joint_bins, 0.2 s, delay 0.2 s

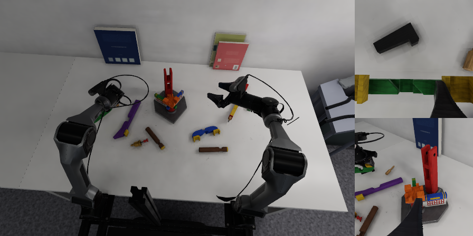R joints -9 97 -67 85 59 -102, 428 -169 257, 54 79 -29, 80 -59 -13, 80. L joints -9 109 -77 33 51 -79, 431 319 100, 32 38 -87, 77 -64 1, 32. Camera -125 -22 948, 51 1 -86, 5 -100 2

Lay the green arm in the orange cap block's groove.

128 128 128 128 128 128 205 114 125 120 115 123 156 0
